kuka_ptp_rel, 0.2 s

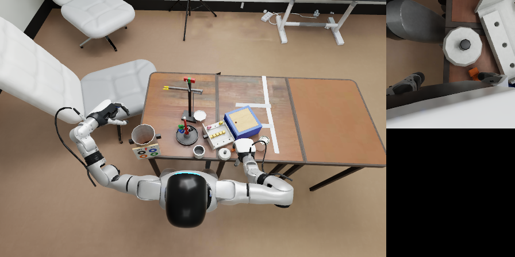R joints 13 -100 48 -39 -2 29 -21, 250 -228 35, 1 28 -96, 100 4 2, 82, tips -20 86 175, -20 184 178, -20 111 95, -39 113 88, -57 125 83. L joints -15 71 22 26 -7 -2 -72, 319 288 264, 4 -77 -64, 100 2 4, 27, tips 5 115 170, 5 154 172, 13 112 98, 34 115 95, 53 125 92. Camera -173 -20 1067, 49 1 -87, 4 -100 0

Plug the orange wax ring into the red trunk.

R: PTP_REL {A1 0.89, A2 -1.40, A3 0.20, A4 0.71, A5 0.79, A6 -1.83, A7 -1.64}
R: GRIP(88.9)
L: GRIP(30.3)
